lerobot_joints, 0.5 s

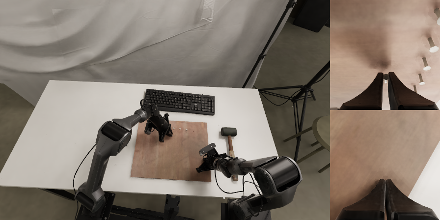R joints 33 92 -14 -7 -12 3, 222 -185 21, 41 24 -88, 50 -86 1, 0. L joints -22 128 -87 -40 51 -85, 356 0 33, -7 -47 -88, 99 -13 -1, 6. Camera -104 15 946, 56 2 -83, 5 -100 1
{"right_j1.pos": 32.9, "right_j2.pos": 92.5, "right_j3.pos": -14.0, "right_j4.pos": -7.2, "right_j5.pos": -11.5, "right_j6.pos": 2.6, "right_grip.pos": 0, "left_j1.pos": -22.0, "left_j2.pos": 128.1, "left_j3.pos": -86.9, "left_j4.pos": -39.9, "left_j5.pos": 50.5, "left_j6.pos": -85.3, "left_grip.pos": 6}

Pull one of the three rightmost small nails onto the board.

{"right_j1.pos": 32.6, "right_j2.pos": 94.0, "right_j3.pos": -12.6, "right_j4.pos": -6.9, "right_j5.pos": -8.6, "right_j6.pos": 2.3, "right_grip.pos": 0, "left_j1.pos": -22.7, "left_j2.pos": 130.0, "left_j3.pos": -86.9, "left_j4.pos": -41.0, "left_j5.pos": 49.7, "left_j6.pos": -84.2, "left_grip.pos": 0}
